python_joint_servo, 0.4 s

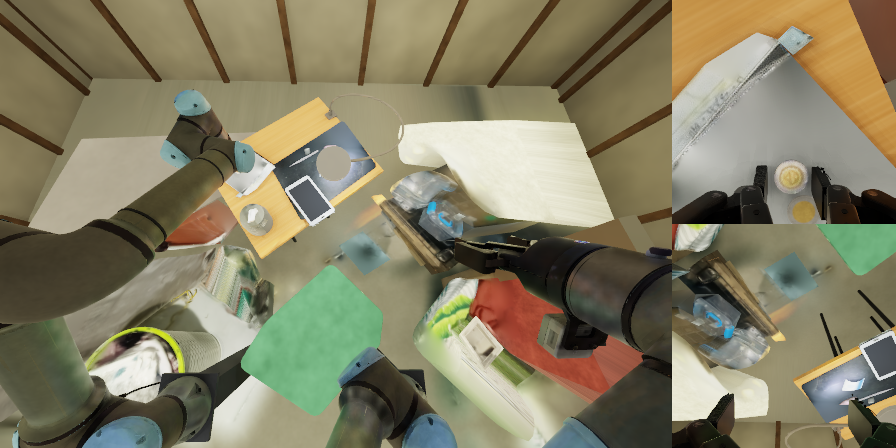R joints 45 -127 111 -95 -71 -42, 373 -364 423, 47 1 -88, -1 100 0, 88. L joints 76 -43 71 -119 -91 -23, 767 253 19, 0 0 -100, -17 99 0, 37. Camera 283 -106 789, 32 -2 -95, -1 -100 2
right.servo_j([0.785, -2.215, 1.942, -1.663, -1.232, -0.726])
right.gripper.move(0.088)
left.servo_j([1.335, -0.753, 1.236, -2.069, -1.581, -0.393])
left.gripper.move(0.037)

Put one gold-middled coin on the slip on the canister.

left.servo_j([1.335, -0.752, 1.232, -2.061, -1.581, -0.393])
left.gripper.move(0.033)
